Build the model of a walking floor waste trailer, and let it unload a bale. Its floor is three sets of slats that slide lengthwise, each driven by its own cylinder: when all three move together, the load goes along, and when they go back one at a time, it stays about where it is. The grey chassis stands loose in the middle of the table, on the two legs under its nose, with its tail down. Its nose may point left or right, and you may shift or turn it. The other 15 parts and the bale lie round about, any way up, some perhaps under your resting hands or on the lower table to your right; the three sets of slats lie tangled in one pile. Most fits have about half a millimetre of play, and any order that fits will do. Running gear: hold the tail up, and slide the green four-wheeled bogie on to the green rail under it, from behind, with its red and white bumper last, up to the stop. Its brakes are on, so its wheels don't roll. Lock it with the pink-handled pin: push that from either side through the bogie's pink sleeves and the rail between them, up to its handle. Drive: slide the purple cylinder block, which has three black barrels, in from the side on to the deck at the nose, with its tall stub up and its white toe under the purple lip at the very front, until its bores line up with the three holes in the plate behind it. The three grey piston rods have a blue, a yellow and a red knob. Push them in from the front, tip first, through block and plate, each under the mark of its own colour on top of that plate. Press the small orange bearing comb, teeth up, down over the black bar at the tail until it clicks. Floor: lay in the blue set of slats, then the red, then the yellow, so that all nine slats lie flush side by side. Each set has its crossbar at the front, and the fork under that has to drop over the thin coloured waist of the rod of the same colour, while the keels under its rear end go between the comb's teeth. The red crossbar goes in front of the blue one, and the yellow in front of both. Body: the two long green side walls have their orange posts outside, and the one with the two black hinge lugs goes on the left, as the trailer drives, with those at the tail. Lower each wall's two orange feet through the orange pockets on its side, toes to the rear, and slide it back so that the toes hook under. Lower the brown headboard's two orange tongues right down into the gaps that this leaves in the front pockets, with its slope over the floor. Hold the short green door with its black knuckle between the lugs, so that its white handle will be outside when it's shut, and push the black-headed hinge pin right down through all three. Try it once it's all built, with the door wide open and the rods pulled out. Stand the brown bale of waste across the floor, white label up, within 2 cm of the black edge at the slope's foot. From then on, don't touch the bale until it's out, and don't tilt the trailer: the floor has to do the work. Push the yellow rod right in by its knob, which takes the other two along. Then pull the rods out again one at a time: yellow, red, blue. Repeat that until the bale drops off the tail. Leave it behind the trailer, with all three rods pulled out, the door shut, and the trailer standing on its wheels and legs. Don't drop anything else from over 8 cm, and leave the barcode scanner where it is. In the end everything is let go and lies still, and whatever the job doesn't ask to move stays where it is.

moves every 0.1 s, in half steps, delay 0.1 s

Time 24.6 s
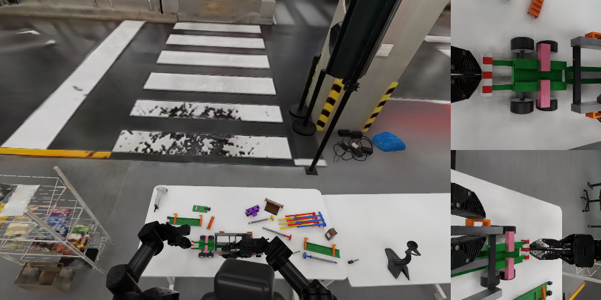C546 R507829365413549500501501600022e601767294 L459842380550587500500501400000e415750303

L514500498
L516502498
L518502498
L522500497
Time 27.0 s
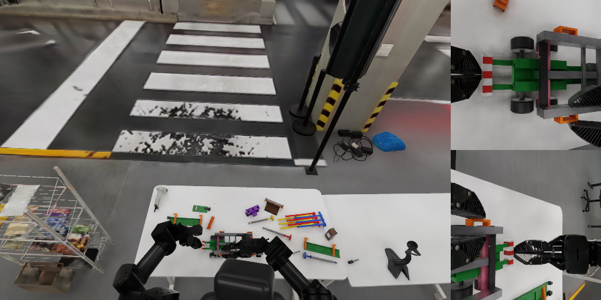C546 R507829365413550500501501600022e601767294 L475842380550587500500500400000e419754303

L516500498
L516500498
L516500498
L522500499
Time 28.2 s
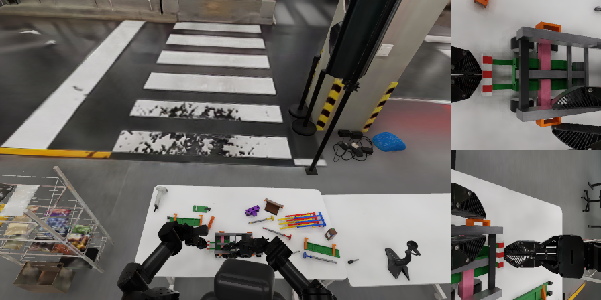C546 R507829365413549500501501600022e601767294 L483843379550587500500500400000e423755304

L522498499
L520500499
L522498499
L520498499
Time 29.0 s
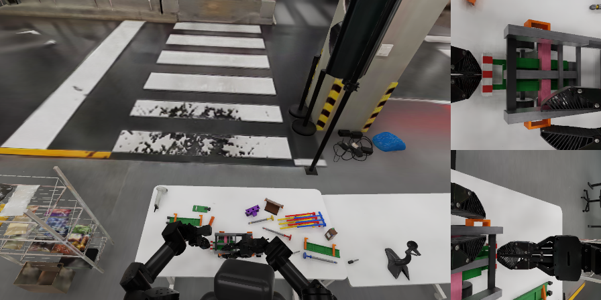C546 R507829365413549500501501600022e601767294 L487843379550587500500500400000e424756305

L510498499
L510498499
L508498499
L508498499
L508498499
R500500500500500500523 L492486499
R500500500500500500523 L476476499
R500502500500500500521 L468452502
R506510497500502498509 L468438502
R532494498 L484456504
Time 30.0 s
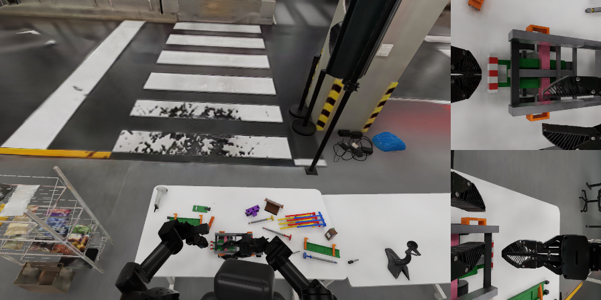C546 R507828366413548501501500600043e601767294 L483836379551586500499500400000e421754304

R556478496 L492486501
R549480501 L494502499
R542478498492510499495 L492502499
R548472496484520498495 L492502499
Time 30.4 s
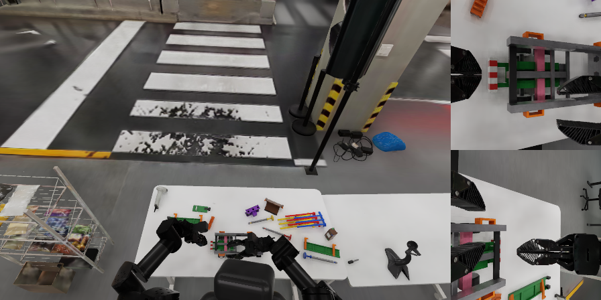C546 R515824366413549502503501600044e607765291 L483832380551586500499501400000e419753303

R555470503483530496500 L494502499
R544472500481534496500 L494502499
R540476497479534497500 L496500501
R540474499479532497500
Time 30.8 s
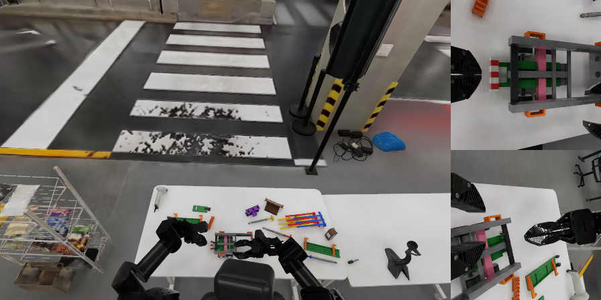C546 R524819366415552513524514596040e613763283 L482833380551586500499500400000e418753303

R540478499479532497500
R540482501479534497500
R542488498479534497500
R538488501479534497500
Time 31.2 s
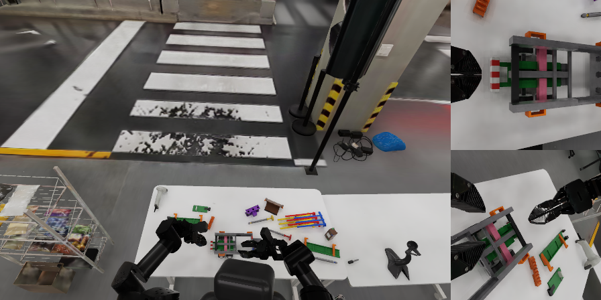C546 R532815366421557525546527584040e615763276 L482833380550586500499500400000e418753303

R538494501479534497500
R539496503481532496500
R540502501479534497500
R541504503479534497500
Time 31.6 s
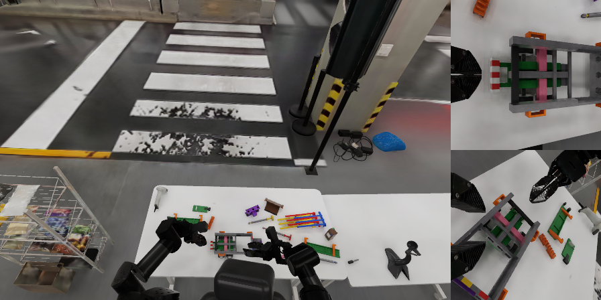C546 R540814367430563534565537566040e611766271 L482832380550586500499500400000e418753303

R541504503479534497500
R541504503479534497500
R541502503480534499500
R541502505480536499500
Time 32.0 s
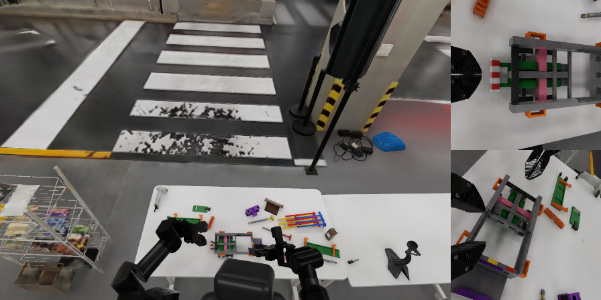C546 R548816366441571539580544542040e601770269 L482832380550586500499500400000e418753303

R541500507481536496500
R539500505481534496500e506498515
R553508503477538497500
R559510502473540496500
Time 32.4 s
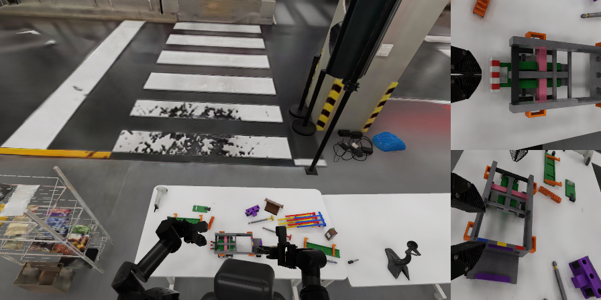C546 R554816367451577542587546518040e593772271 L482832380550586500499500400000e418753303

R555508501473542498500e482504519
R553508501473542498500
R550510499473540498500
R542510500476538499500e531492492
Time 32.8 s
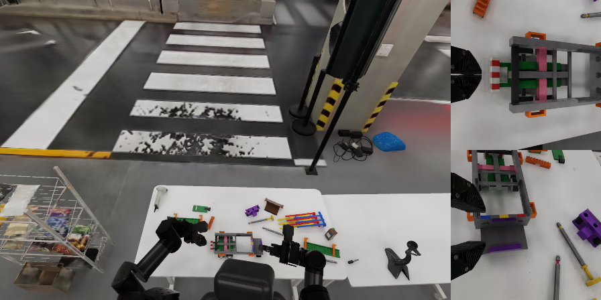C546 R564817367465585540589543487040e591773273 L482832380550586500499500400000e418753303

R538510501478536499500e550488483
R539514491477532495500
R533512493477530497500
R536510497477532497500e522494501
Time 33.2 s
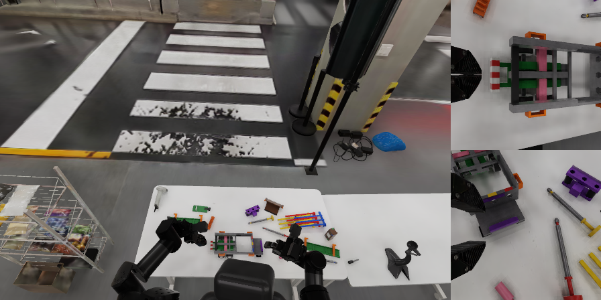C546 R573818368476591534582538457040e596772272 L482832380550586500499500400000e418753303

R534512499479532497500e531490502
R538518495479532495500
R533524493477532497500
R534526499478534499500e564476509
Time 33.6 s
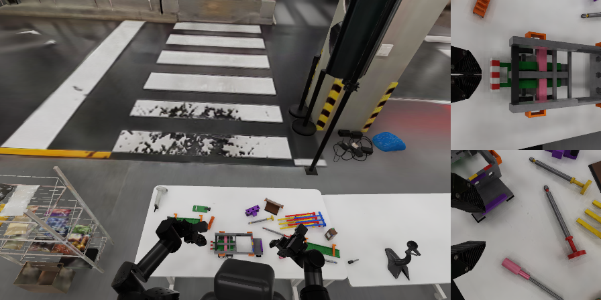C546 R580821367484596524569528434040e599771273 L482832380550586500499500400000e418753303

R540530497477532495500e571470515
R538536495477530495500
R534536495479528495500
R530532496483524496500e538478525
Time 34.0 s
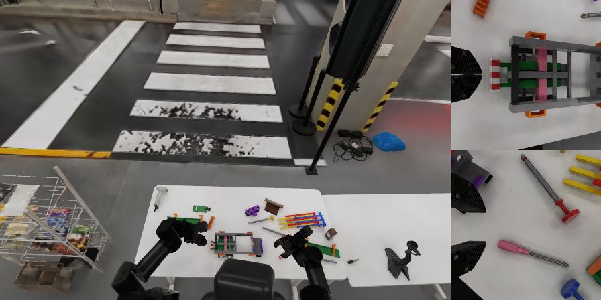C546 R588826368490599513551516416040e609766277 L482832380550586500499500400000e418753303

R524526497486518498500
R516516496492510497500
R512512498494510499500e522484515
R510514497492510499500e528480516
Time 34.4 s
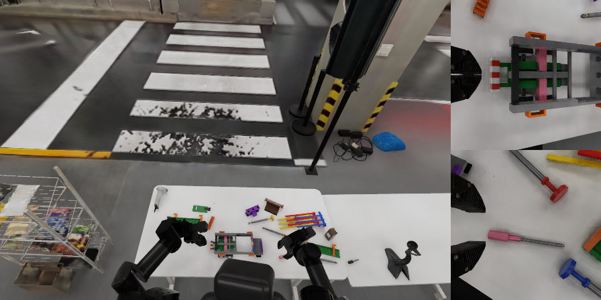C546 R592830367492600506541508409040e613764280 L482832380550586500499500400000e418753303

R518514498491510495500
R512514496492508497500
R512512498494508499500e520484515
R510512499494510499500e526478517
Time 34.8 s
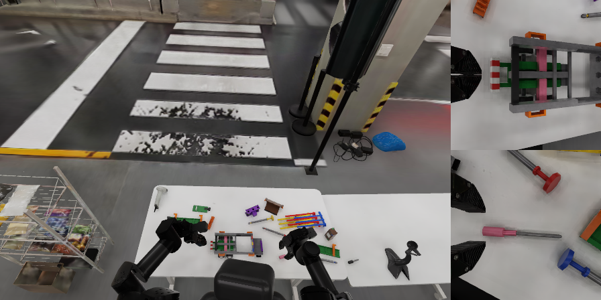C546 R594833367494600501534503406040e616762283 L482832380550586500499500400000e418753303

R514510496494508497500
R505508495
R504504497
hold
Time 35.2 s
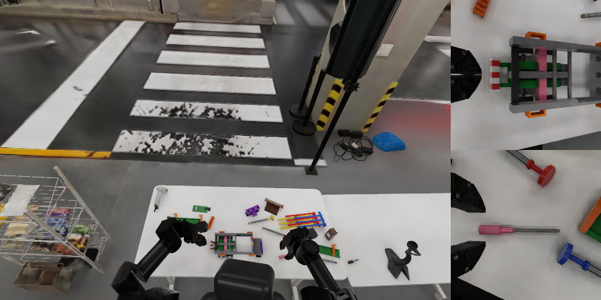C546 R596834367494600499530501405040e619759285 L482832380550586500499500400000e418753303

hold
R502502498
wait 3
R501520496
R503536494
R501540492
R497534492e513488508
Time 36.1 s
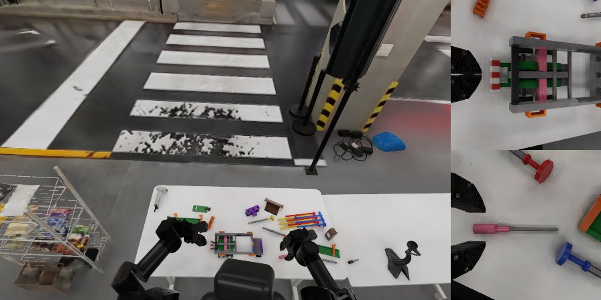C546 R596838367495600499530501405040e619759285 L482832380550586500499500400000e418753303

R497526496e518484512
R504520497
R500512500
R498510500
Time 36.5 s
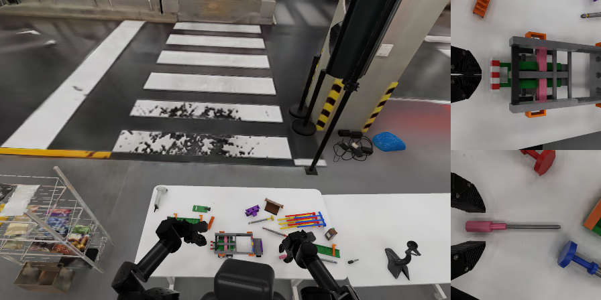C546 R596843366494600498530500405040e621758287 L482832380550586500499500400000e418753303

R496512503e510490511
R496516501e512488513
R502516498
R500512498
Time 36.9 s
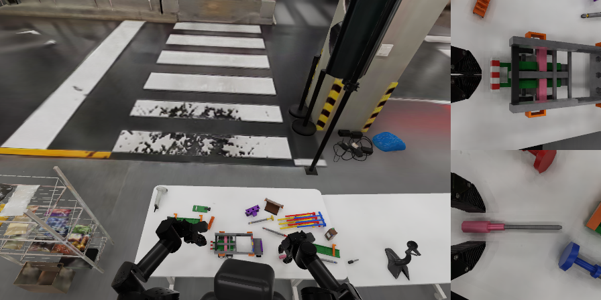C546 R596846366494600498530500405040e622757288 L482832380550586500499500400000e418753303

R500504500
hold
hold
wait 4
R498500500500500498461
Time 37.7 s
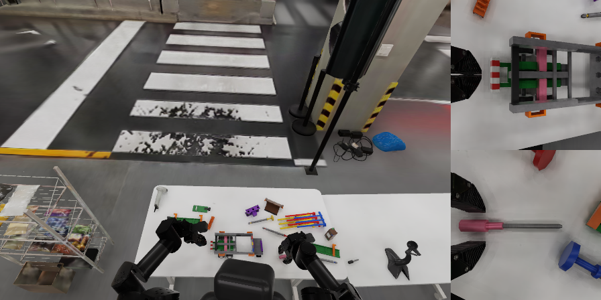C546 R596847366494600498530500405040e622757288 L482832380550586500499500400000e418753303

R500500500500500498461
R498500500500500500471
R500500500500500500485
R500500500500500500485
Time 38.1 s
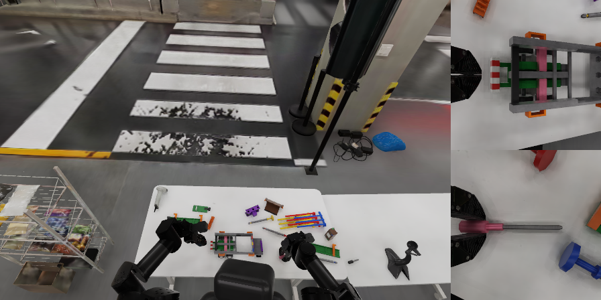C546 R596847366495600498530500405017e622757288 L482832380550586500499500400000e419753304

R500500500500500500484
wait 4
R499474496 L523472509499500494534
R497446492 L547444520498500488534
R487444478502494502490 L560440528500502484528
R472456457502488502490e541470472 L556456527500500486511
R468466446502486502490e541466472 L549468522500500488500
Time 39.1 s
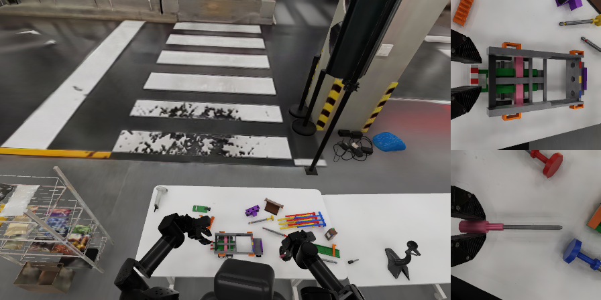C546 R594838363494600499532501405017e625754285 L490824383557582499499499400033e421753307

R466472444502484502490 L549472522500500488500
R461478439502484502490 L550476524500500486500
R461478439502484502490 L554478523500500486500
R477484461502490502490e525470491 L534486516499500492500
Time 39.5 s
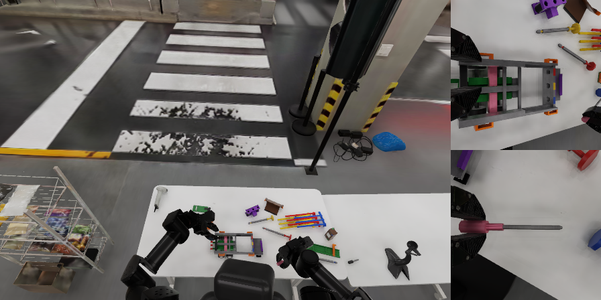C546 R586832352493600500542503409017e632749279 L501819388564577499499499400034e426754310

R473486463502488502490e526470498 L534500516499500492500
R464484454502482500490 L543512518498500488500
R448482444502478502490 L553518521498500486500
R466490460500486502490 L532514514499500492500
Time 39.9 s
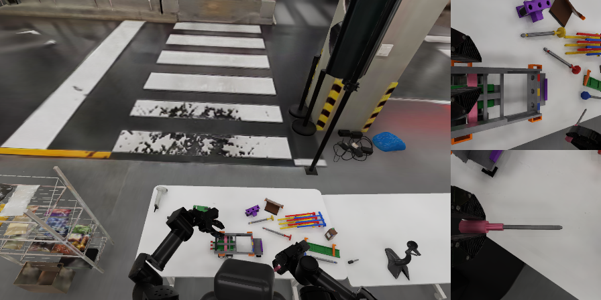C546 R579829344492600501551505414017e635744277 L509819391570572498499499400034e432755314

R463492465500484502490 L511506505
R453490464505478503490e507490505
R437490454505474503490e505494507
R438492460505472503490
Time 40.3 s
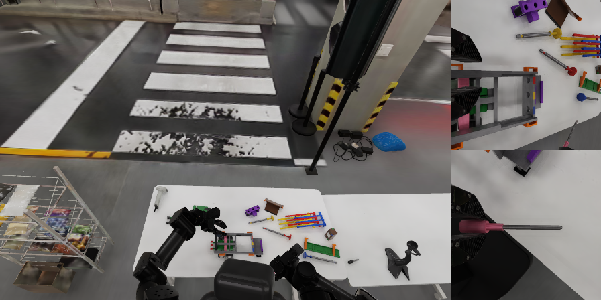C546 R570827336489599502562508422017e636744276 L511820392571570498499498400034e435756315

R431494465503472504490
R436494472503474504490
R434494473505474505490
R436496472505472505490
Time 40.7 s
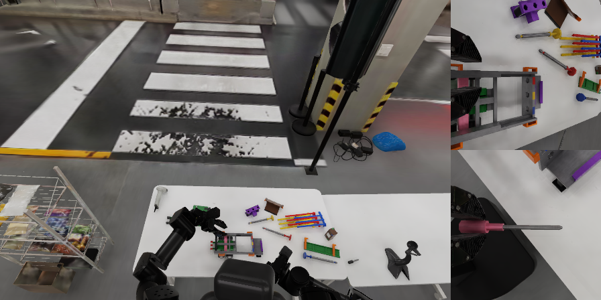C546 R558825330487599502576512436017e634747278 L512820392571570498499499400034e435756315

R437496470503474504490
R438494472505476503490e481518523
R431494471505474505490e479518525
R436496472505474505490
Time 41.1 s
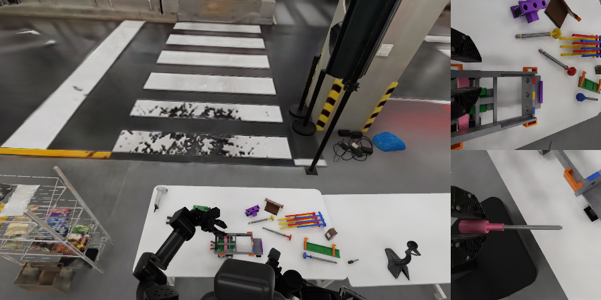C546 R545825324483599502586516451017e630751280 L512820392571570498499499400034e436756315

R435498479505472503490
R433502483505470503490
R440502488505476503490
R446512503505476503490
